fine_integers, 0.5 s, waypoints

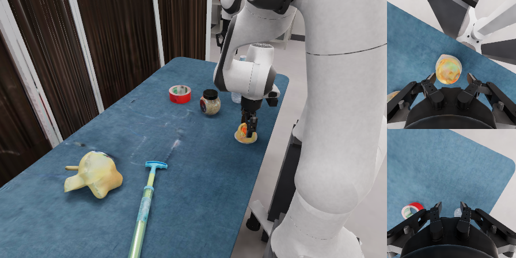R 434 -511 196, -1 0 -100, -93 -36 1, 50. L 241 -143 48, 3 1 -100, -44 90 0, 85. Camera 118 671 662, 31 -73 -61, -92 -39 0
43387,-51071,19584,25828,-17806,-60,5020,24060,-14265,4756,-7007,30347,54,8489

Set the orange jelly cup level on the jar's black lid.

43387,-51071,19585,25819,-17818,-62,5045,23951,-15427,2670,-7064,30603,-13,8500
